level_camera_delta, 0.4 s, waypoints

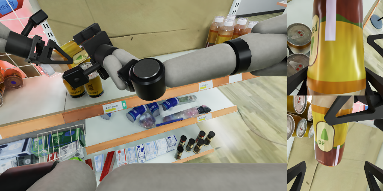R -160 201 389, -66 18 73, -30 -95 -3, 87. L -253 240 392, 66 66 36, 71 -42 -56, 70. Base. Camera 422, -1 71 70, 100 2 0

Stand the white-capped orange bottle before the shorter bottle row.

R500500500500500500502 L501494501501500500481 B500500500
